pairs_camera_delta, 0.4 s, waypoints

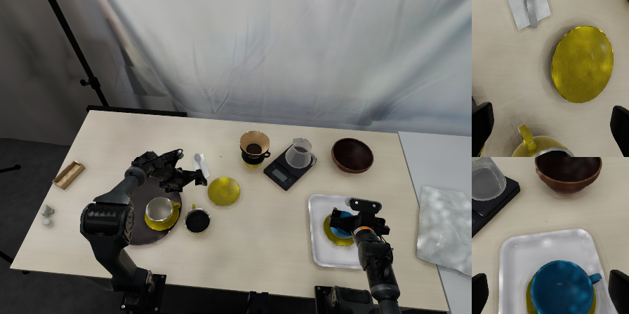R 361 179 888, 13 -22 97, 98 17 -9, 99. L -157 101 1024, 45 35 82, 89 -25 -38, 99. Camera 1023, 2 -56 -83

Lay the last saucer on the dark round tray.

R: position x=+0 y=+0 z=+0 rotation rx=-0.1 ry=+0.0 rz=+0.0 grip=+1 | L: position x=+20 y=+11 z=+46 rotation rx=-8.3 ry=+2.1 rz=-5.5 grip=+1
